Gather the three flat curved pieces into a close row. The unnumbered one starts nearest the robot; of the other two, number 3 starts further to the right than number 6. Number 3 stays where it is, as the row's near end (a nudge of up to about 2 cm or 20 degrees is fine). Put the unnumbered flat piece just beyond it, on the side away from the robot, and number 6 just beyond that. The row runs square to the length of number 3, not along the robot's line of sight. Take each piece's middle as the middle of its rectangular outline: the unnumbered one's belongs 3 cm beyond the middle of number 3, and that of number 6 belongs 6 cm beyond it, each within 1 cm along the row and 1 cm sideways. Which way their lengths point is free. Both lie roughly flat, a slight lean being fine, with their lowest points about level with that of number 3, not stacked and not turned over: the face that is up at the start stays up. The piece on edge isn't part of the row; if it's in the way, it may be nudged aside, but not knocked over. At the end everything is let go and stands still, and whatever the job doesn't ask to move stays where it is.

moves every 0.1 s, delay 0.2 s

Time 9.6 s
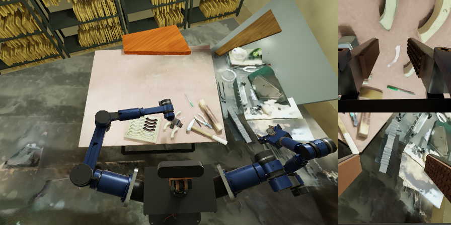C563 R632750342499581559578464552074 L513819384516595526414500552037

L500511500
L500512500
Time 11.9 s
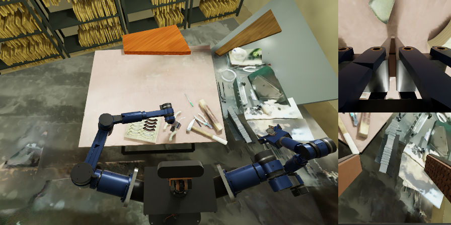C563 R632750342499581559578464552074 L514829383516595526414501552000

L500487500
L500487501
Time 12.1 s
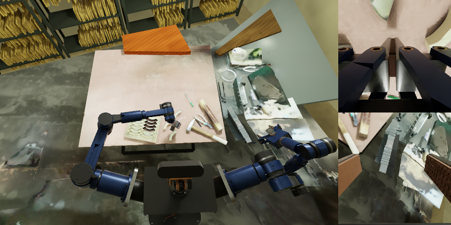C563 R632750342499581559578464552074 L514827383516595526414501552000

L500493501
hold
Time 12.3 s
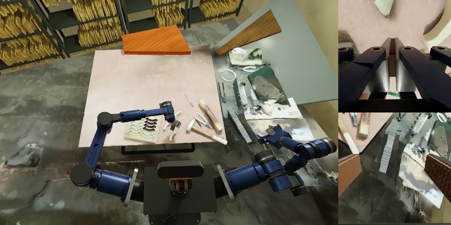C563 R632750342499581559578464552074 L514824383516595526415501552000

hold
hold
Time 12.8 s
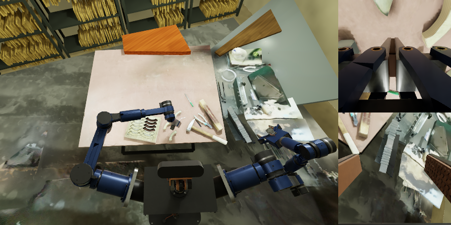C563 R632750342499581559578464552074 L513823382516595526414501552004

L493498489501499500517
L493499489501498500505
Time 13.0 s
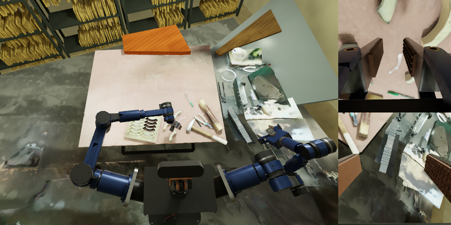C563 R632750342499581559578464552074 L512823380516595526414501551033

L494499489
L494499492
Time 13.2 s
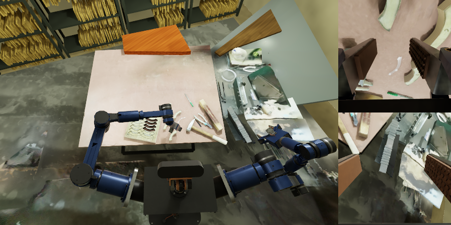C563 R632750342499581559578464552074 L511822378516595527414500550043

L494499492
L495499492500499499500
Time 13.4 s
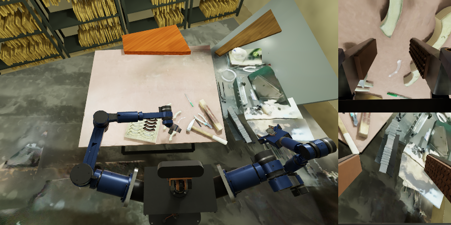C563 R632750342499581559578464552074 L510822375516595528413500549043

L495499492
L495499493501499500500
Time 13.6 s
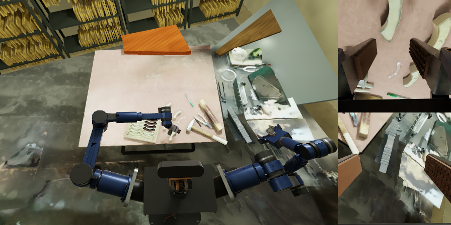C563 R632750342499581559578464552074 L508822373516595528413500549043

L496499494
L498500495
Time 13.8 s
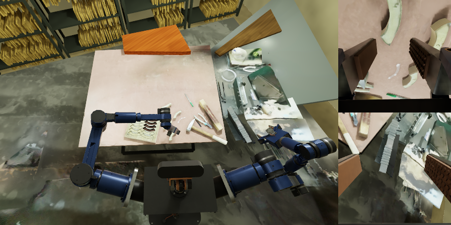C563 R632750342499581559578464552074 L507822372516595528412500548043

L498500496
L497499496500499500500
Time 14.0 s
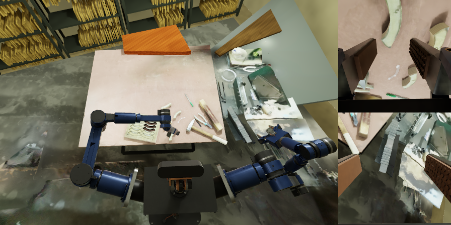C563 R632750342499581559578464552074 L507822370516595529412500548043

L497499496
L497499496
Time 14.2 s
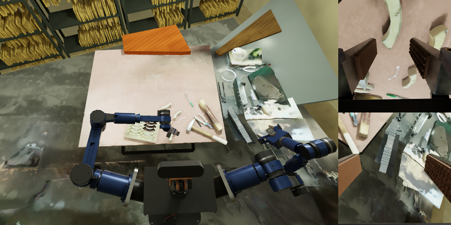C563 R632750342499581559578464552074 L507822370516594529412500548043

L497500496
L498500497
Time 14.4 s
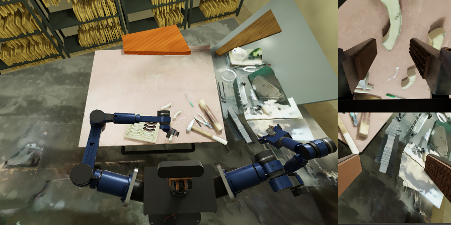C563 R632750342499581559578464552074 L506821369516595529412500547043

L499499497500499500500
L499499497
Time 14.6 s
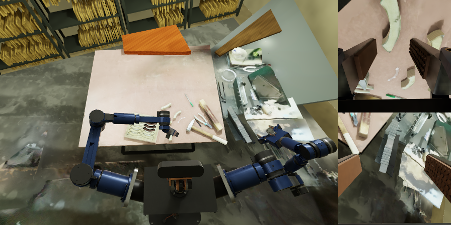C563 R632750342499581559578464552074 L505821368516594529412500547043

L498500498
L498500498
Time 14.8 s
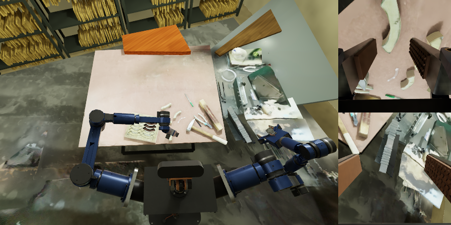C563 R632750342499581559578464552074 L505821367515595529412500547043

L499499498
L499499498
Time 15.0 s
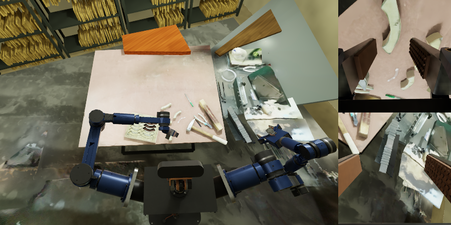C563 R632750342499581559578464552074 L505821367515594529412500547043

L499499499
L499499499501499500500
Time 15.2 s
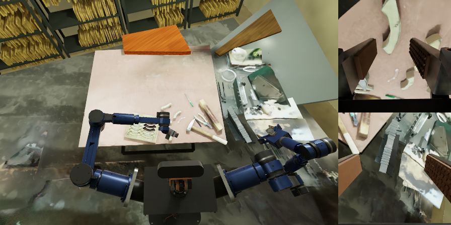C563 R632750342499581559578464552074 L504821366515595529412500547043

L499499498
L499499498
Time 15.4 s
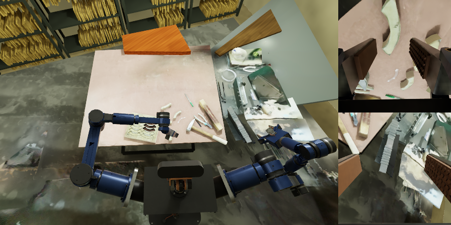C563 R632750342499581559578464552074 L504821366515595529412500547043

L499499498
L499499498
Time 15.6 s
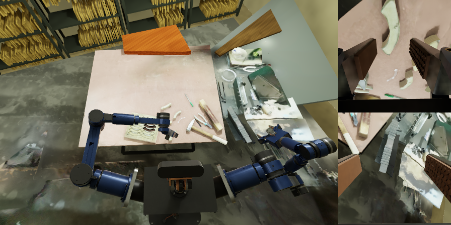C563 R632750342499581559578464552074 L504820366515594530411500546043

L499499498
hold
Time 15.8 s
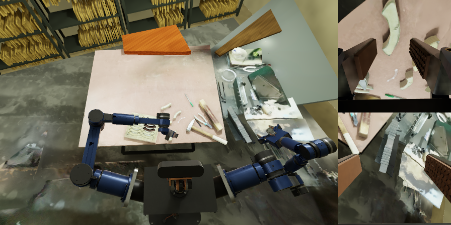C563 R632750342499581559578464552074 L504820365515594530411500546043

hold
hold
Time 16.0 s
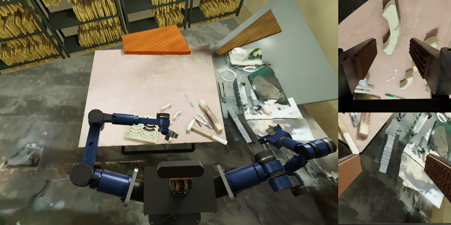C563 R632750342499581559578464552074 L504820365515594530411500546043

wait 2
L500504502
L501509504500500499500
L501512503
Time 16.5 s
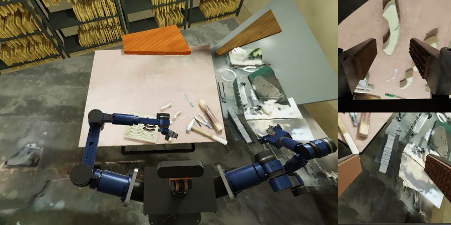C563 R632750342499581559578464552074 L504820365515594530411499546043

L500513501499501499500
L500512500
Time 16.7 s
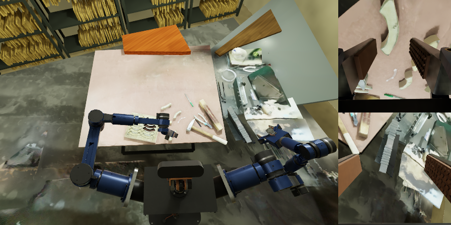C563 R632750342499581559578464552074 L504821366515594531411500546043

L499510499
L500509499
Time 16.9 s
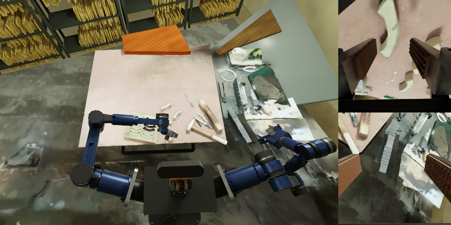C563 R632750342499581559578464552074 L504824367516594530411501546043

L500508500
L500508500
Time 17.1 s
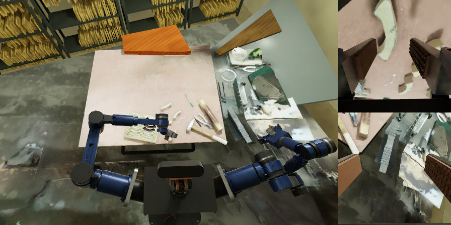C563 R632750342499581559578464552074 L503826367516594530411501546043

L500507499
L500505499
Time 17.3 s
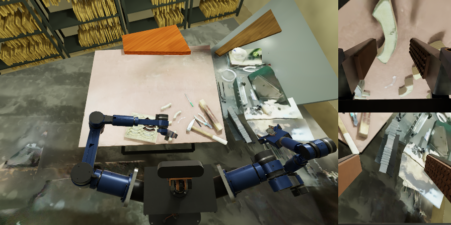C563 R632750342499581559578464552074 L503827367516594530411501546043

L500503500
L500502500500500500460
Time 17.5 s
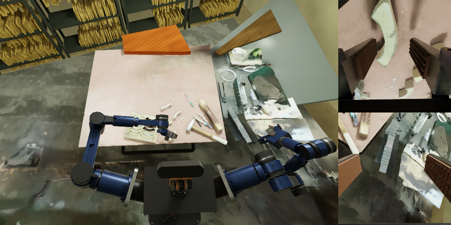C563 R632750342499581559578464552074 L503829367516594530411501546043

L500501499500500500460
L500500500500500500469
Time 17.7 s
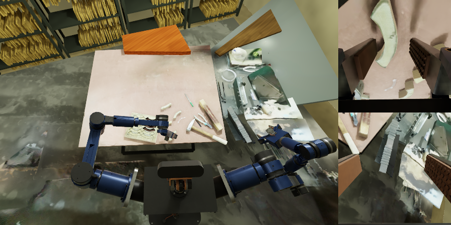C563 R632750342499581559578464552074 L503829367516594530411501546043

L500500500500500500483
L500500499500500500483
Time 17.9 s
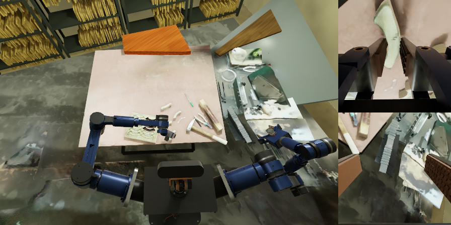C563 R632750342499581559578464552074 L503830367516594530411501546018

L500500500500500500483
L500497500
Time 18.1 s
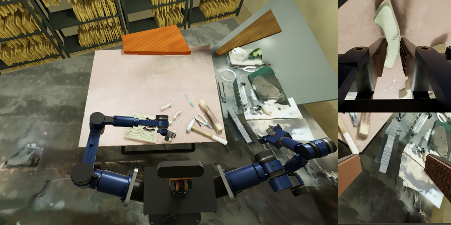C563 R632750342499581559578464552074 L503830367516594530411501546018

L500494500
L500492500
L500491500
L500490500
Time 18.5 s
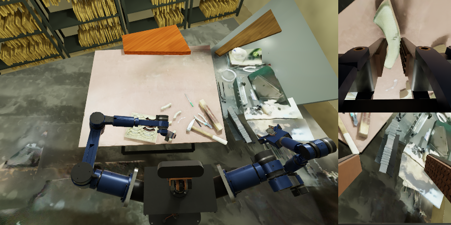C563 R632750342499581559578464552074 L503829366517594530411501546018

L500490501
L500490501
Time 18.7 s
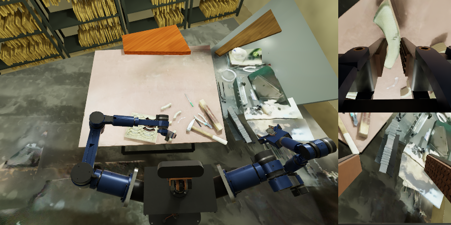C563 R632750342499581559578464552074 L504827366517594529411501546018

L500490500
L500490500
